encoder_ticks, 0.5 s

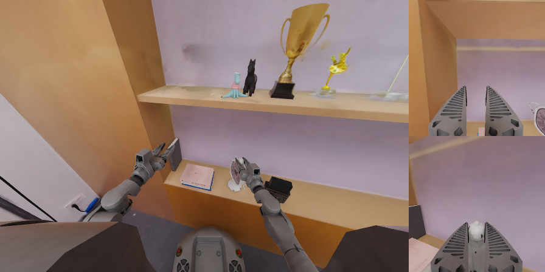R joints -89 -3 1 -93 2 10 8, 469 -210 282, 98 12 -13, 12 -99 1, 44. L joints 104 20 -10 -124 -22 2 -12, 418 247 442, 97 -25 -3, -25 -97 0, 54. Base. Camera -105 24 859, 83 2 -55, 2 -100 -1
1031,2013,2057,995,2071,2159,2134,44,3232,2273,1933,640,1799,2075,1915,54,0,0,2048

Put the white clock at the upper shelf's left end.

990,1992,2067,856,2095,2057,2172,0,3232,2273,1933,640,1799,2075,1915,56,0,0,2048
